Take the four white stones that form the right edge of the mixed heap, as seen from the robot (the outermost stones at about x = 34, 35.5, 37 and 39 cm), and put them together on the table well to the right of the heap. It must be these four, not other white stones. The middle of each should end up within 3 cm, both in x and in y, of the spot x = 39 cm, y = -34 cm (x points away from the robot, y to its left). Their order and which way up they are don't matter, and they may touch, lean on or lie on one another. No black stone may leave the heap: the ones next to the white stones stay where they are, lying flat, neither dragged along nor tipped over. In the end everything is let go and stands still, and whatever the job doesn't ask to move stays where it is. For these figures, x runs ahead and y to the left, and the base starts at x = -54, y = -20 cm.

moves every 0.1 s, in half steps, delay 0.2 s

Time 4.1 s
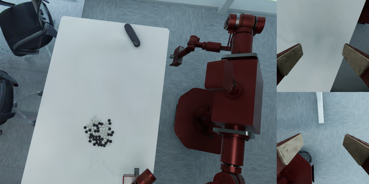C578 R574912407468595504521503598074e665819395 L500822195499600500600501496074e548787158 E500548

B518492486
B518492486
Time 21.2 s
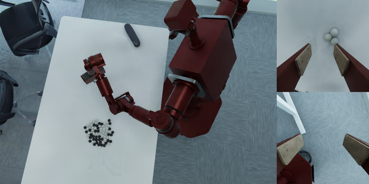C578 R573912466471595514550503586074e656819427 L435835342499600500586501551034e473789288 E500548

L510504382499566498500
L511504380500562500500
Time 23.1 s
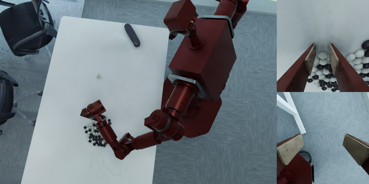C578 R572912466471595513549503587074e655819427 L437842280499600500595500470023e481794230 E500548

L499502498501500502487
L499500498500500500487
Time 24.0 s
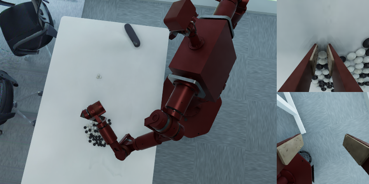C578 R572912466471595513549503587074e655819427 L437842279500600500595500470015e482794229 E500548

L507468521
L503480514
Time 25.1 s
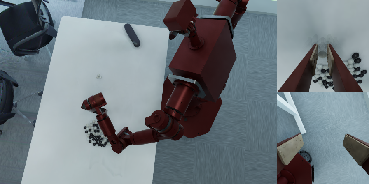C578 R572912466471595513549503587074e655819427 L439837294500600500594500466015e477794241 E500548

L507496626500514500500
L508494628501514502500
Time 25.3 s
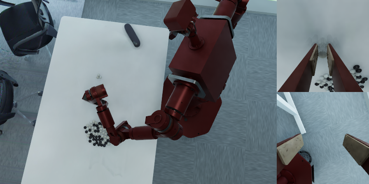C578 R572912466471595513549503587074e655819427 L440837306500600500592500461015e474793251 E500548

L507494626500514500500
L507496626500514500500
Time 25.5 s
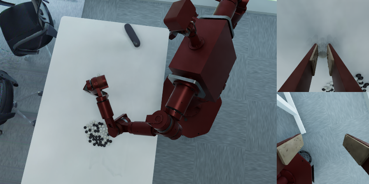C578 R572912466471595513549503587074e655819427 L441837320500600499590500457015e472792262 E500548

L507496617503514501500
L506496606502514499500
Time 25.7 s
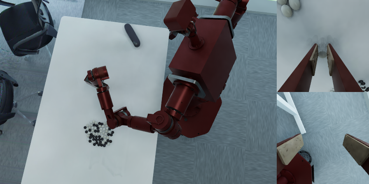C578 R572912466471595513549503587074e655819427 L442837336500600499588500452015e471789276 E500548

L504510582500508500500
L505524563501506502500
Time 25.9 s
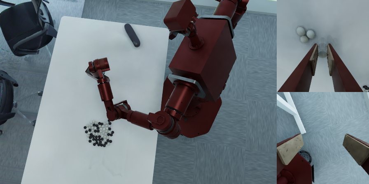C578 R572912466471595513549503587074e655819427 L442836347500600500585500447015e471786285 E500548

L504528537
L502524520
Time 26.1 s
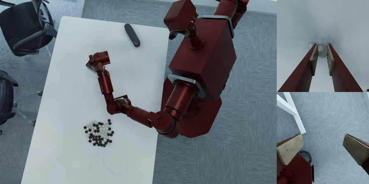C578 R572912466471595513550503587074e655819427 L443839355500600500584501445015e471784291 E500548

L500514509500500500514
L501504502500500500509
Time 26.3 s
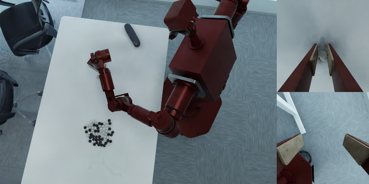C578 R573912466471595513550503587074e655819427 L443841357499600501583501445015e472784294 E500548

hold
hold
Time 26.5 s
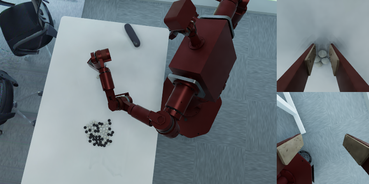C578 R573912466471595513550503587074e655819427 L443842358499600500583501445025e473784294 E500548

hold
hold
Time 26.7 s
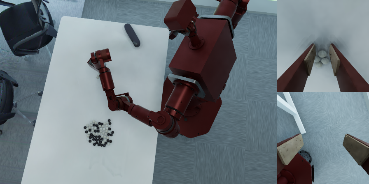C578 R573912466471595513550503587074e655819427 L443842358499600501583501445024e473784294 E500548

L500480500
L500458500
L498436501500500500533
L498422501500500500533
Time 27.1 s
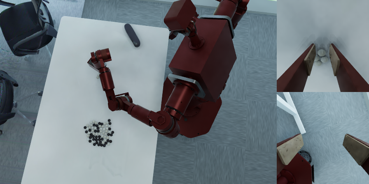C578 R573912466471595513550503587074e655819427 L443839357499600500583501444024e472783294 E500548

L498432501500500500527
L498450501500500500517
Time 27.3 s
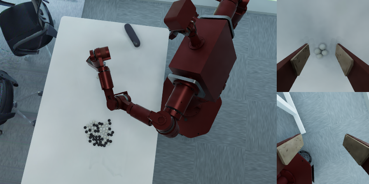C578 R573912466471595513550503587074e655819427 L442830357499600500583501445057e470779295 E500548

L500474500
L500494500
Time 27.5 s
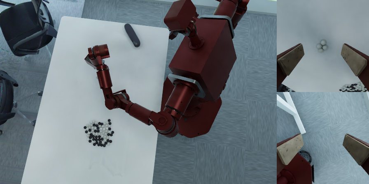C578 R573912466471595513550503587074e655819427 L442825357499600500583501445072e469777296 E500548

hold
hold
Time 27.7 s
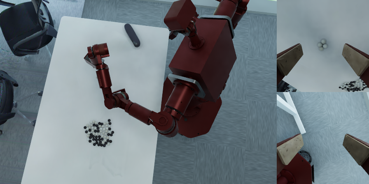C578 R573912466471595513550503587074e655819427 L442823357498600500583501444074e469776296 E500548

hold
hold
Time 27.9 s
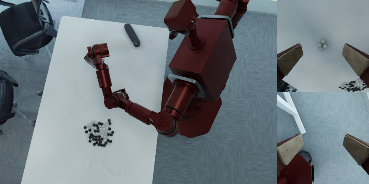C578 R573912466471595513550503587074e655819427 L442823357498600500583501444074e469776296 E500548

hold
hold
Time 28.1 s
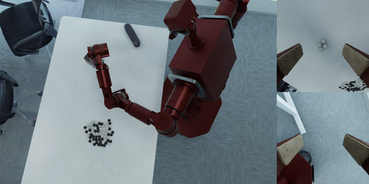C578 R573912466471595513550503587074e655819427 L442823357498600500583501444074e469776296 E500548

hold
hold
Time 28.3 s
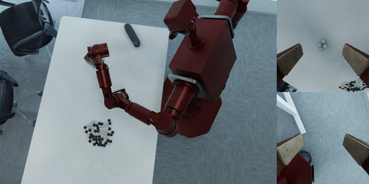C578 R573912466471595513550503587074e655819427 L442823357498600500583501444074e469776296 E500548

hold
hold
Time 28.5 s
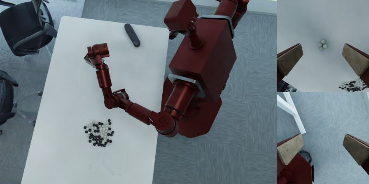C578 R573912466471595513550503587074e655819427 L442823357498600500583501444074e469776296 E500548

hold
hold
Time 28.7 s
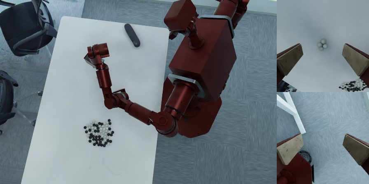C578 R573912466471595513550503587074e655819427 L442823357498600500583501444074e469776296 E500548

hold
hold
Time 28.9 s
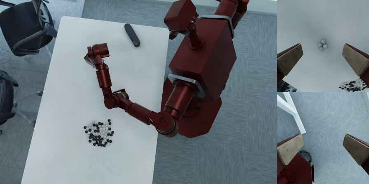C578 R573912466471595513550503587074e655819427 L442823357498600500583501444074e469776296 E500548

done
